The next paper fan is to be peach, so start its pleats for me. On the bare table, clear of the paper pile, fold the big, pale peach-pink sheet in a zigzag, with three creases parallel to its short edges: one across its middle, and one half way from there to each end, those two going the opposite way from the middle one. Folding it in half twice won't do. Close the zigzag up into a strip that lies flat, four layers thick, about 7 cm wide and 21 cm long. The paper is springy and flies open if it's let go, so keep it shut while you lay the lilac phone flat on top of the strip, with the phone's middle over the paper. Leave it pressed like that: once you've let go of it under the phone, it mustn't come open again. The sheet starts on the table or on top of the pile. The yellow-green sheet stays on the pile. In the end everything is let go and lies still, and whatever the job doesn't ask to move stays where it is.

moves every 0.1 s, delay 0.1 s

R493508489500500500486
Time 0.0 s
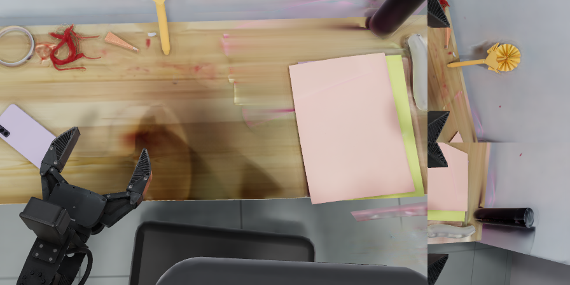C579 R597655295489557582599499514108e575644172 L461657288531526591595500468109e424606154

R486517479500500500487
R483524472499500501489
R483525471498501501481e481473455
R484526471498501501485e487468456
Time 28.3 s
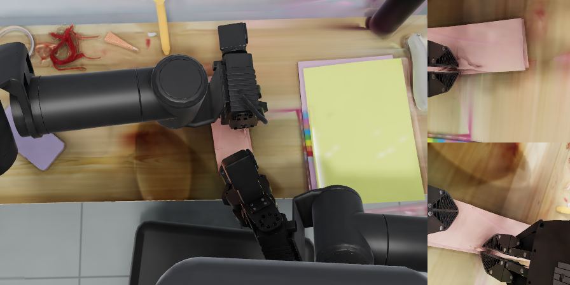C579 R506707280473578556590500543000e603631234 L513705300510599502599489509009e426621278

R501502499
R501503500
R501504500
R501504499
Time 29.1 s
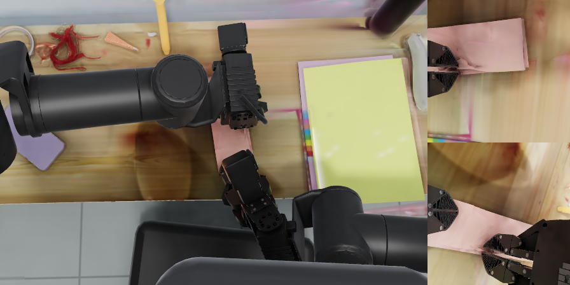C579 R506707280473578556590500543000e603631234 L513705300510599502599489509009e426621279

hold
hold
hold
hold
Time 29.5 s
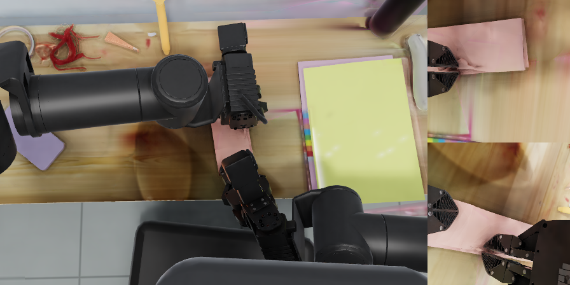C579 R506707279473578556590500543000e603631234 L513705300510599502599489509009e426621279

L501500501500500500514
L502500501500500500508
L503498501500500500505
L503496500
L487481499e484486503
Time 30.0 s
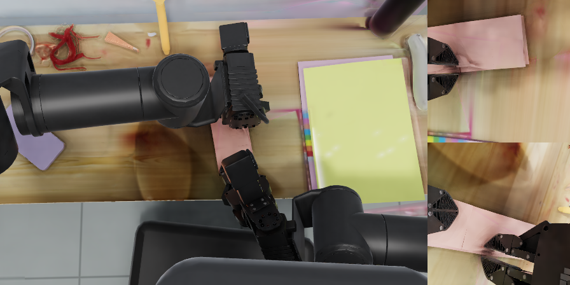C579 R506707279473579556590500543000e602631234 L513705300510599502599489509015e425620279

L472465497e467477500
L464471500501495501517
L467483498501491501517
L467489494501491502513
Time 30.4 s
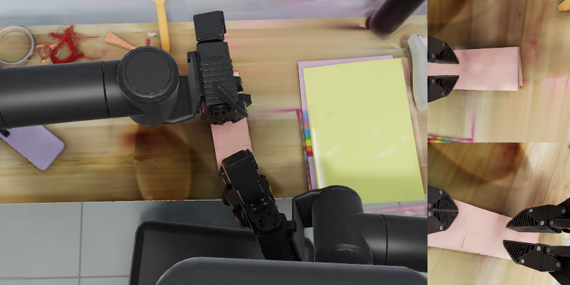C579 R506707279473579556590500543000e602631234 L502694300510599503598490514022e415614278

L480493495500495501506
L479495496500495501515e483488494
L470495496500493501515e477485490
L463494496501492502511
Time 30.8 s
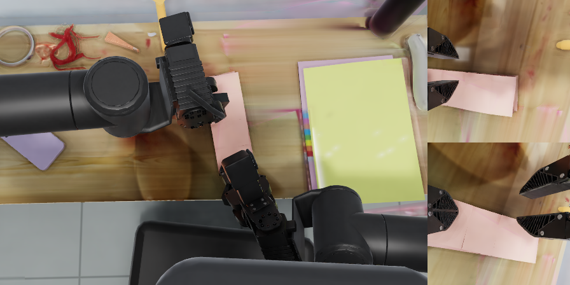C579 R506707279473579556590500543000e602631234 L492691299507600505597492524036e406611274

L478496496500495501505
L478498495500496501514
L470497496500494501513
L464497496500493502510
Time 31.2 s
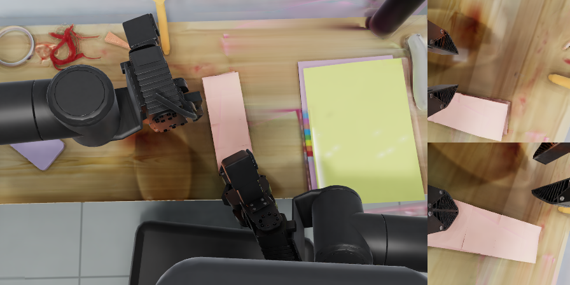C579 R506707279473579556590500543000e602631234 L480690298505600506594493533049e398606269

L478498496500496501500
L478499496501496501513
L470499496501494501512
L463499495500493501509
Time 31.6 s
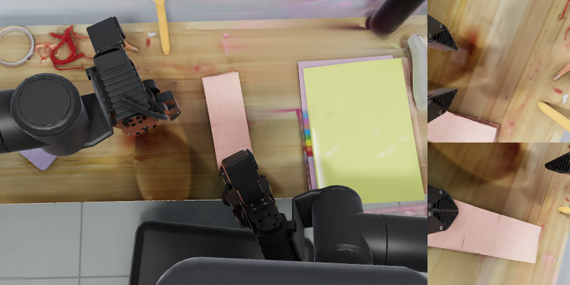C579 R506707279473579556590500543000e602631234 L468689297503600508592494540060e390602263

L477500496500495501500
L478500496500496501513
L471500495500495501513
L463501495500493502510
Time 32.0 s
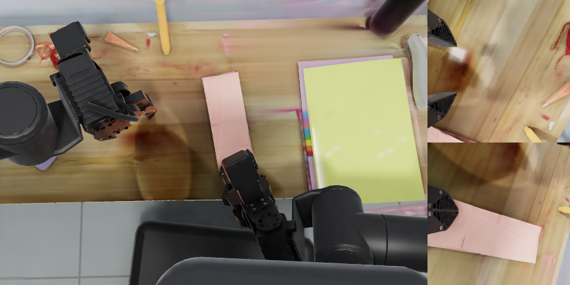C579 R506707279473579556590500543000e602631234 L457688296501600509588495547070e384598255

L478501496500496501505
L477502495500496501514
L470502494500494501513
L463503494499493502510
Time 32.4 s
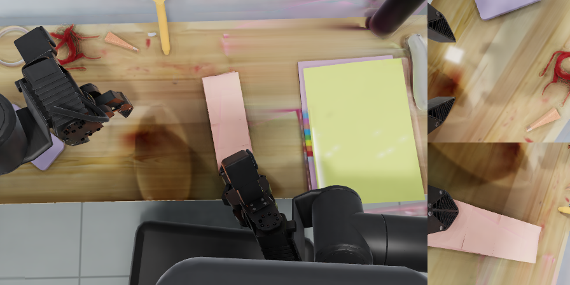C579 R506707279473579556590500543000e602631234 L445688296499600510584496554082e379592248

L478502495499496501500
L476504496500495501511
L469505495500493501510
L461506493500492502508
